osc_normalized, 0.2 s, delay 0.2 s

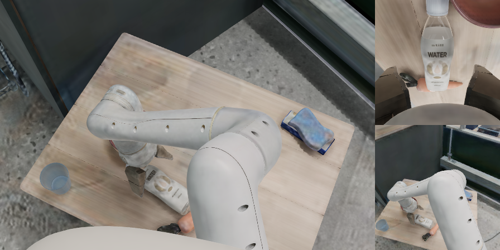R 500 126 82, -18 -33 -93, 88 -48 0, 98. Camera 105 -13 1272, 42 6 -90, 13 -99 0

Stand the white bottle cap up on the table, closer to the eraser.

[-0.002, -0.001, -0.044, 0.000, 0.000, 0.000, -0.54]
